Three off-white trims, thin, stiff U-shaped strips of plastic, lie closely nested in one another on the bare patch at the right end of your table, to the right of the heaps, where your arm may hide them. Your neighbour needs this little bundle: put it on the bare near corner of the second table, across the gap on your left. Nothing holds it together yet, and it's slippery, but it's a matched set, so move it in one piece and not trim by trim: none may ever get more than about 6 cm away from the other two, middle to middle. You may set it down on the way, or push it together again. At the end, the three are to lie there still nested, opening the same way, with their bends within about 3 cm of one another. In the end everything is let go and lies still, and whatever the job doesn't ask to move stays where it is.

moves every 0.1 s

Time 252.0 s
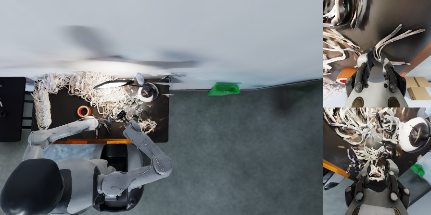C584 R445840265488590541570479568040e503752187 L368874252500600500509500400019e300782225

L499501500500500500492
L500501500500500500492
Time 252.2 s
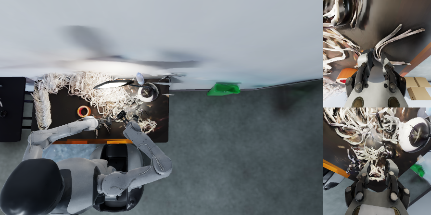C584 R445840265488590541570479568040e503752187 L368874252500600500510500400019e300782225

L500496500500500500492
L500491500
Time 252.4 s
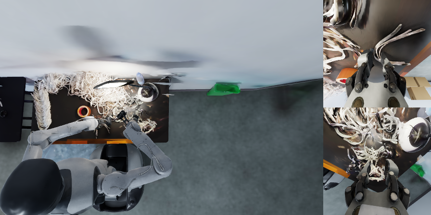C584 R445840265488590541570479568040e503752187 L368873251500600500509500400019e300782225

L500483501
L501478502
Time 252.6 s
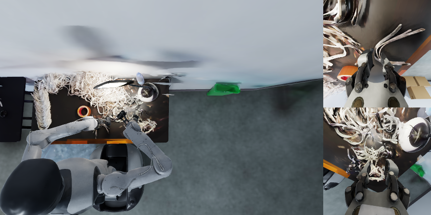C584 R445840265488590541570479568040e503752187 L368870251500600499509499400019e299781226

L501485502
L502495502e499492505
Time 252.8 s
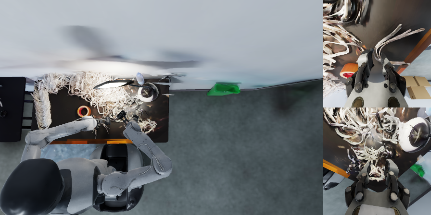C584 R445840265488590541570479568040e503752187 L368868251500600499509499400019e298780226

L500499501e500494504
hold
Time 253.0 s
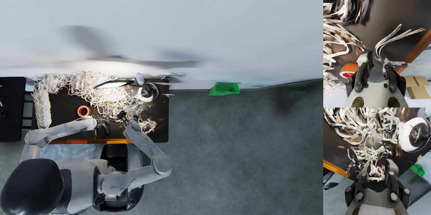C584 R445840265488590541570479568040e503752187 L368868251500600500509500400019e298779227

hold
hold
L498492500502496499490
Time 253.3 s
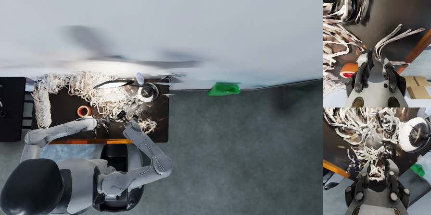C584 R445840265488590541570479568040e503752187 L368867251500600500511500401018e297779227

L495484500504492498490
L489475500505487496490
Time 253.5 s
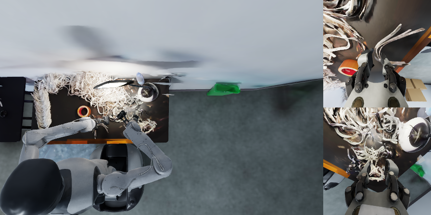C584 R445840265488590541570479568040e503752187 L366863251502600503519503402018e294778226

L486469500506484495490
L479472499506483495490e465482494
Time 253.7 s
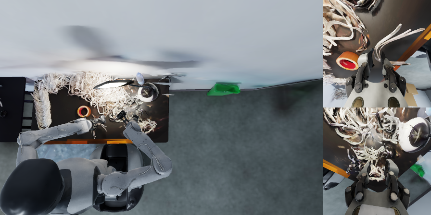C584 R445840265488590541570479568040e503752187 L363857251505600508531506405018e287776225

L475477499506482495490e465481492
L468484499505482497490
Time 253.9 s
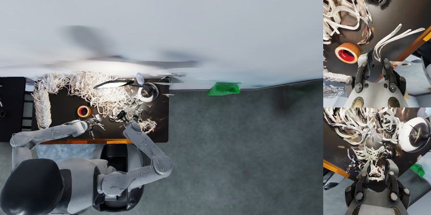C584 R445840265488590541570479568040e503752187 L357853252507599513544509411018e280772223

L467488498504482498490
L466492498504482498490
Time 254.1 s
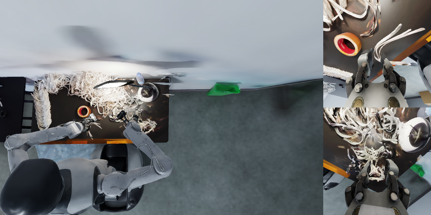C584 R445840265488590541570479568040e503752187 L352851252506599516553510416018e275771221

L465494498504483497490
L476497498502489498490
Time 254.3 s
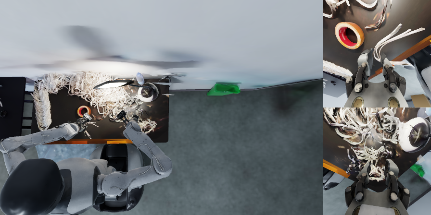C584 R445840265488590541570479568040e503752187 L344850251506598520565512425018e268770215

L476497498502489498490
L471495498503485497490e478490481
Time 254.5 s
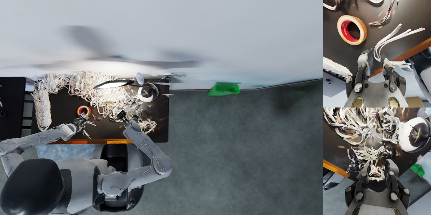C584 R445840265488590541570479568040e503752187 L341849252506597522569512429018e265769213

L475497498502489499490e483490486
L476497498502489499490
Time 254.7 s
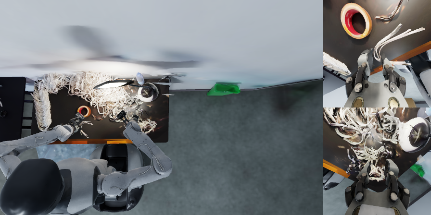C584 R445840265488590541570479568040e503752187 L335849251504597524576512436018e261767210

L471495499503485498490
L475497498502488499490
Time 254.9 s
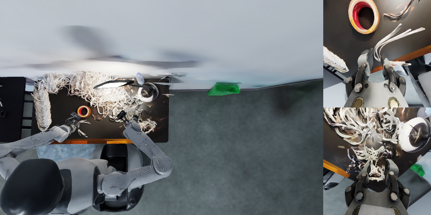C584 R445840265488590541570479568040e503752187 L328847252503596527583513446018e257765205

L476497497502489498490
L471495497503485497490
